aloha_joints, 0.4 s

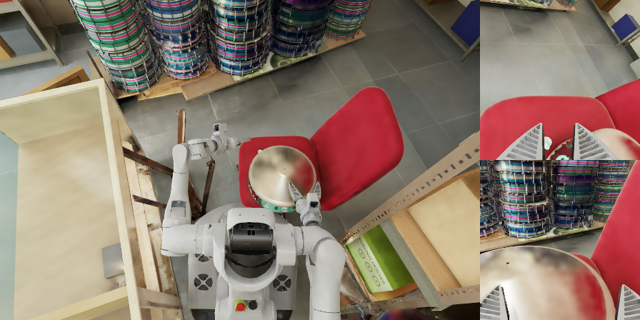R joints -128 4 9 -163 5 -17 5, 336 -273 617, 93 -3 -37, -2 -100 2, 119. L joints 33 11 1 -107 -105 76 55, 577 -2 608, 51 -63 -59, -23 -76 61, 31. Camera -187 45 1817, 47 -1 -88, 1 -100 2
[0.568, 0.193, 0.011, -1.874, -1.836, 1.327, 0.966, 0.26, -2.236, 0.064, 0.162, -2.848, 0.089, -0.292, 0.089, 0.99]

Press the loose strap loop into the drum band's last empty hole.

[0.257, 0.333, 0.366, -1.239, -2.331, 1.104, 1.104, 0.26, -2.236, 0.064, 0.162, -2.848, 0.089, -0.292, 0.089, 0.99]
